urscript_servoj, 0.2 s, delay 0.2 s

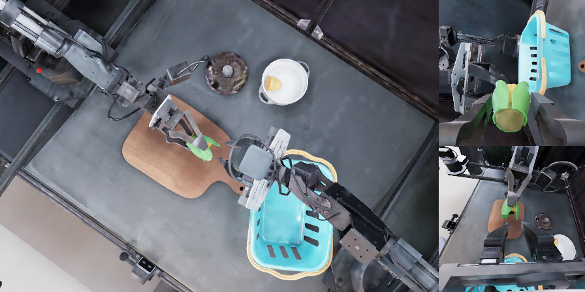R joints -10 -10 31 44 20 -56, 26 -8 227, -11 81 -57, 98 17 5, 25. L joints 4 -11 57 6 -37 -102, 6 44 222, 0 -99 -17, -14 17 -98, 46. Camera -18 -21 912, 7 5 -100, 57 -82 0
servoj([-0.1817, -0.1735, 0.5388, 0.7690, 0.3481, -0.9814]) # right
rq_move(156) # right
servoj([0.0674, -0.1840, 0.9886, 0.0992, -0.6408, -1.7820]) # left
rq_move(73) # left

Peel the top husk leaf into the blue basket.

servoj([-0.1903, -0.1420, 0.5142, 0.7939, 0.3475, -1.0101]) # right
rq_move(157) # right
servoj([0.0674, -0.1840, 0.9886, 0.0992, -0.6408, -1.7808]) # left
rq_move(114) # left
